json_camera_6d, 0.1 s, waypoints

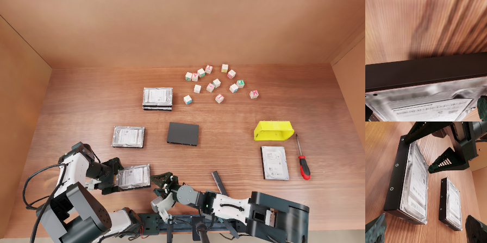R -106 244 747, -88 -14 45, -11 -86 -49, 71. L -252 237 801, 41 45 80, -14 -83 54, 86. Camera 881, 0 -38 -92
{"right": {"position": [-0.106, 0.244, 0.747], "rotation": [-0.461, 0.483, -0.744, -0.113, -0.864, -0.491], "gripper": 0.071}, "left": {"position": [-0.252, 0.237, 0.801], "rotation": [-0.901, 0.332, 0.278, -0.140, -0.831, 0.539], "gripper": 0.086}}

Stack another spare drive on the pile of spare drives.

{"right": {"position": [-0.117, 0.249, 0.752], "rotation": [-0.463, 0.482, -0.744, -0.109, -0.864, -0.492], "gripper": 0.070}, "left": {"position": [-0.264, 0.229, 0.806], "rotation": [-0.913, 0.369, 0.171, -0.163, -0.716, 0.679], "gripper": 0.084}}
